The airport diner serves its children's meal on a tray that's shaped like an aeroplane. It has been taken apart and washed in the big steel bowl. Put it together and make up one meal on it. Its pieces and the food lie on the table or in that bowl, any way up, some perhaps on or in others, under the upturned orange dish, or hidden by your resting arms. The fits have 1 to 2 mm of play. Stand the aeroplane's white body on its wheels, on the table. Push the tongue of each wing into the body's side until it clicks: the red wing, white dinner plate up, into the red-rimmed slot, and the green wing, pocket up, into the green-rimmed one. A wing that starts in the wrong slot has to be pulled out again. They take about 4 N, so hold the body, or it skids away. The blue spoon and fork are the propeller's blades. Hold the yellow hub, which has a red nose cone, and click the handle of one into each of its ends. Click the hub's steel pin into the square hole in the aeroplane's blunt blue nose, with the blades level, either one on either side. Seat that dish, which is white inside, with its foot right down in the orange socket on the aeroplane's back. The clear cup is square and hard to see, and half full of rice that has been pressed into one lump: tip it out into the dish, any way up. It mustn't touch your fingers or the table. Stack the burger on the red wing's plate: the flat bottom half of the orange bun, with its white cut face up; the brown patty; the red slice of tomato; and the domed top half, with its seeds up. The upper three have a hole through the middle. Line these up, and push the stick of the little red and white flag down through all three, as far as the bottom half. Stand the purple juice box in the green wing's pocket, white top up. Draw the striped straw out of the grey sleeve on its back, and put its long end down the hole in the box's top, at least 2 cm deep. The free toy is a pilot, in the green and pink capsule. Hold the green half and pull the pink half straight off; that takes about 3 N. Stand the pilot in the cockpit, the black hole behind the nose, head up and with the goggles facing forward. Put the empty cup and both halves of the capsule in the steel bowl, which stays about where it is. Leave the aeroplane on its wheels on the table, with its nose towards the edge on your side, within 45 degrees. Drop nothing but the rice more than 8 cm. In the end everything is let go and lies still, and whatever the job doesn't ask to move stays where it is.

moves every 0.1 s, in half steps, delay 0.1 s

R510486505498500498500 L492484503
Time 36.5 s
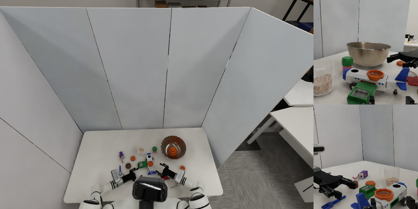C548 R506806354414515550550503586060e559748293 L471813347585524548550497413060e417749283

R523470510496500496500 L484468505498500500500
R521456510496498496500 L476456502496500502500
R527450514496498496500 L474450502
R540452519493498489500 L466448505495500508500
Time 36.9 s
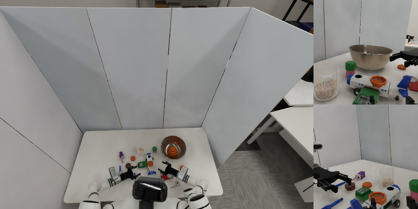C548 R512800356415519549551505586060e551749294 L467805349585525547550495413060e418751275

R546454520488498483500 L460450504489500513500
R550458522486498475500 L454454500488500519500e460490459
R548464522481498472500 L447462497486502523500e443484467
R548466522481496470500e490474549 L437464495484500527500
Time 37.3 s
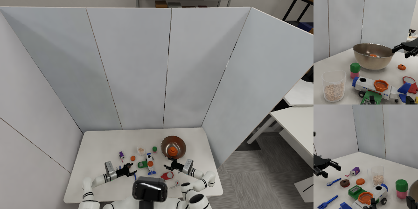C548 R523792360418535545551509586060e547746301 L460794350582537544550491414060e414751268

R552468520481494468500e504472546 L437466493481500530500
R552466516479494466500 L444466483479502532500
R547466512479494466500 L444466483479502534500
R542468502479494468500 L446466479479502532500
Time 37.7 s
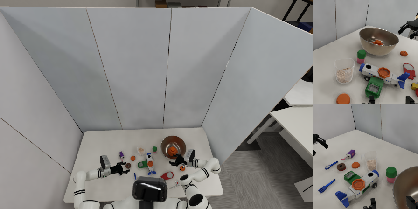C548 R533786363427559534550512586060e548741309 L448786348572559537553488416060e403746267

R540468496477494468500e526480524 L446466477479500532500
R530472493480494474500e563504490 L452470478485500529500
R525476492484496479500 L458474482488502525500
R525486488489498487500 L471482487489500517500
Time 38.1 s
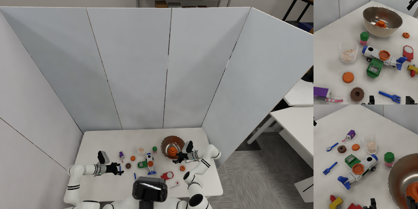C548 R539780362440578519548516586060e555738313 L438780343558577527556486419060e393739272

R518488494495498490500 L479486494493500513500
R510494497 L490492497499500506500
R506498499 L496496498
hold
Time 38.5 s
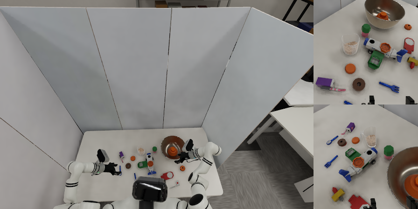C548 R541778361445582516549516586060e561738312 L435778341552582524558487419060e390736275

hold
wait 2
R478512500493510495500 L517518513500508502500
R456524498487522489500 L536538525502516502500
R429536496481530488500 L557552537504520502500
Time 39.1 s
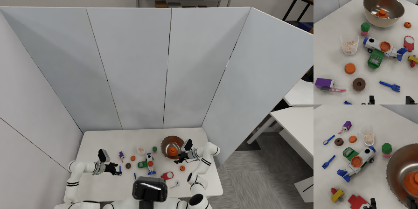C548 R540779361448584516555518582060e558739311 L437781342552582522554488417060e391737277

R419542495479536486500e429522474 L566562544506522503500
R411544494479538484500e433518472 L570564546506526503500
R417546493479538484500 L570564546506526503500
R413546494478536482500 L570564548506524503500
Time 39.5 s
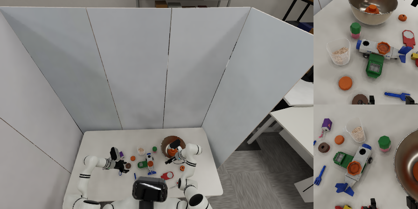C548 R524788360464592514578521559060e545742308 L449794351553583517539493408060e398740287

R417546493478536480500 L572564546506524503500
R413548496480532476500 L564554541506522503500
R409548498481528472500 L555544533504518502500
R418540499486520473500 L538530523502512502500
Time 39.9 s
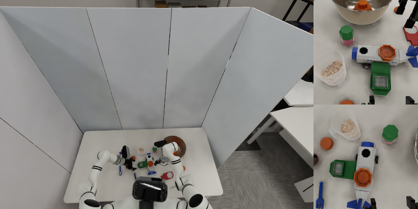C548 R506799358483598505594514532060e540739310 L461806359553584512524498403060e407740297

R428532500490514477500 L527520516502508502500
R446522501492510483500 L515510509
R460512502495506488500 L506504501
R478504502497502494500
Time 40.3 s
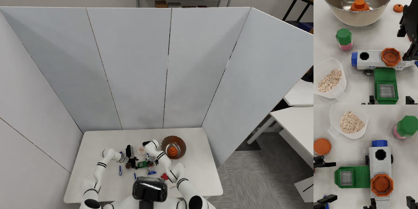C548 R494806358499600498598502520060e529728318 L466810362553584510519500402060e411739302

R490500501e497486510
R498500502
hold
hold
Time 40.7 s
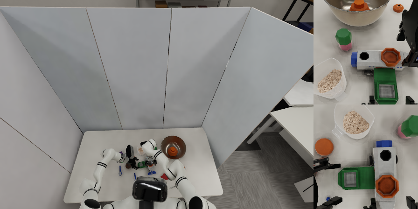C548 R492806358500600497598500520060e526725320 L466810362553584510519500402060e411739302

hold
hold
hold
R498522498 L512518503
R498542496 L524536504
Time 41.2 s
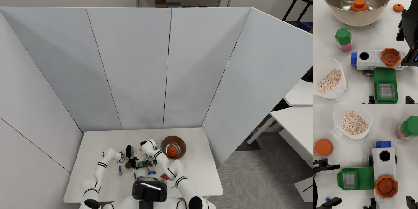C548 R492807358500600497598500519060e526725320 L466811362553584510519500402060e412739302

R497546494 L530538501
R500542498 L526532504
R498530498 L518522504
R498520498 L514516503
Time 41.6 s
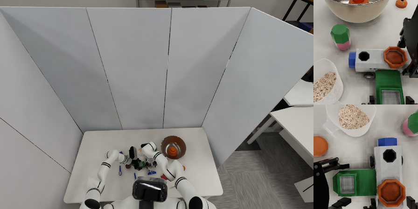C548 R492815358500600497598500519060e525725320 L471818363553584510519500402060e416739303

R498510498 L508508501
R500504498 L504502500e495492508
R498502500500500500468 L502500502500502500474e491490509
R498502500500500500468 L497498506500500500473
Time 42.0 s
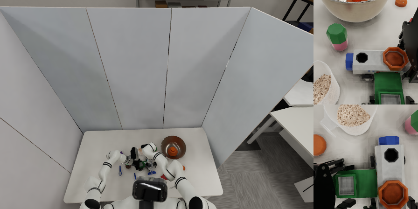C548 R492817357501600497598500520055e524724320 L473820363553584509519499402055e417739304

R498500498500500500479 L498498504500500500483
R498500498500500500483e509496507 L498498502500500500484
R500500498500500500483e507496507 L498498502500500500484
R500500500498502502483 L500498502500500500484
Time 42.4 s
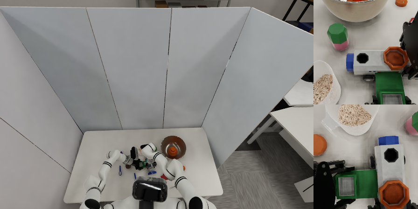C548 R492818357501600498598500520046e525724320 L473820363553584509518499402050e417738305

hold
hold
hold
L494500499
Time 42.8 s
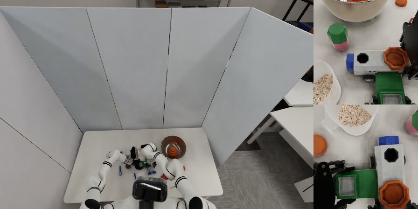C548 R492818357500600497598500520046e525724321 L473820363553584509518499402050e417738305

L486500497
L480500498
L478500498
L476502496
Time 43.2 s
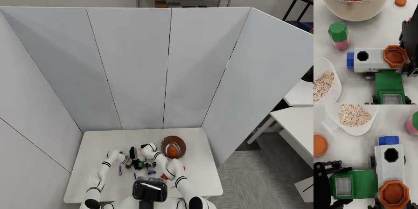C548 R491818357500600497598501520046e525723321 L470820363553584509518499402050e415738305

L477502494
L479502494
L483500493
L485500493
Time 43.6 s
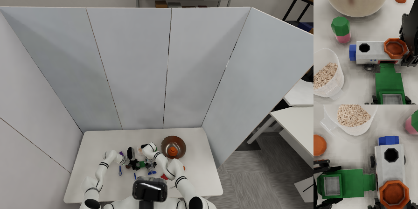C548 R492818357500600497598500519046e525723321 L466820363553584510519500402050e413738304

L485502493
L487502493
L487500493
L492500495
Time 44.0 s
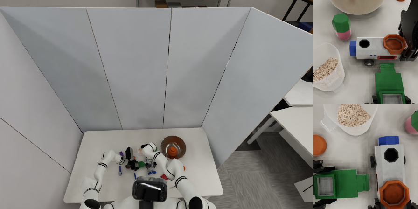C548 R492818357500600497598500519046e525723321 L464820362553584510519500402050e412738303

L496502496
L498502496e490496499
L498502496e490496499
hold
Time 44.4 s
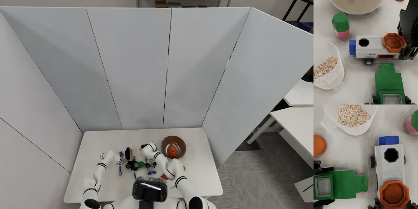C548 R492818357500600497598500519046e525723321 L463820362553584509518499402050e411738303

L500502496
L502502496
hold
hold
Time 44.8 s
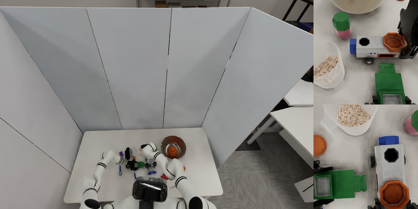C548 R492818357500600497598500519046e525723321 L463820362553584509518499402050e410737303

hold
hold
hold
R506492495 L486486499
R511484491 L474472498
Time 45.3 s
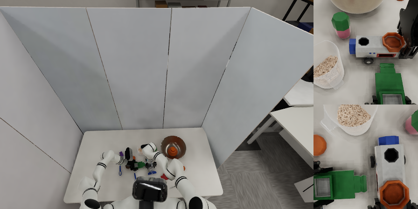C548 R492817357500600497598500519046e526724321 L462819361553584509518499402050e410737303

R516484495502488500490 L466476499
R518488496502476500490 L464484499
R516490497500468500490 L464488497
R516490499500464500490e527496512 L464488497
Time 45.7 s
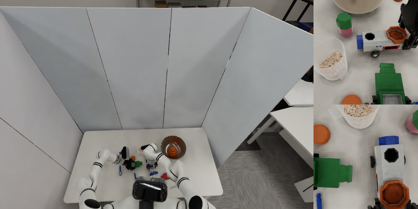C548 R494815355500600497595500532046e531728320 L456815361553584509518499402050e406736302

R512490499502460500490e527492516 L464490497
R512490501500458500490 L466490499
R510490501500454500490 L472492498
R510490501502450500490 L474494498
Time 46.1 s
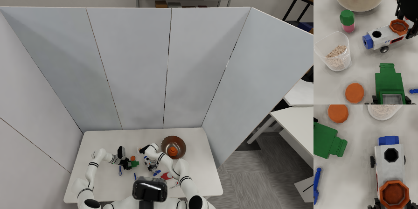C548 R497813354502600497580500560046e535727322 L450813361553584509518500402050e402734301

R508492501500446502490 L484496497
R508494501500446502490 L490498499
R506494503502444500490 L496500498
R504494504500442500490e513484515
